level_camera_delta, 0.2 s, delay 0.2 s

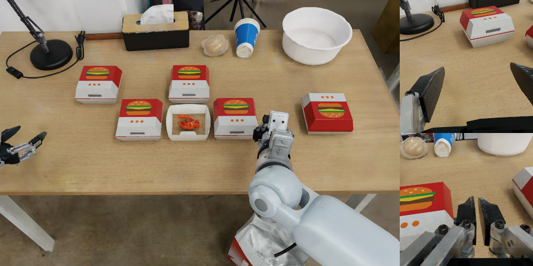R 188 652 518, 17 37 91, 98 -1 -19, 7. L -438 649 470, 26 36 90, 96 -1 -27, 71. Camera 761, -1 82 58, 100 1 0

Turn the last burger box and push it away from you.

R580508527501521500495 L501501500500500499499
